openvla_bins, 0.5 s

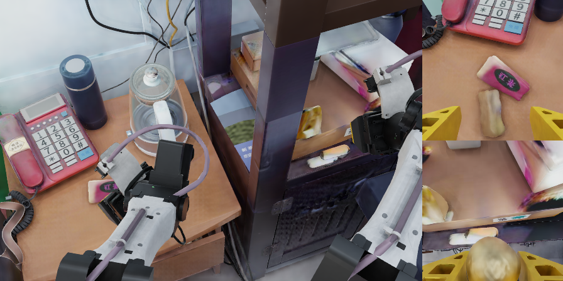R 271 -25 821, -17 -12 98, 96 -23 14, 34. L -169 93 914, -59 -4 81, 64 -64 44, 55. Camera 916, 0 -55 -83

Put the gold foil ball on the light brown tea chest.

113 98 153 128 132 135 87 142 146 138 129 117 115 147
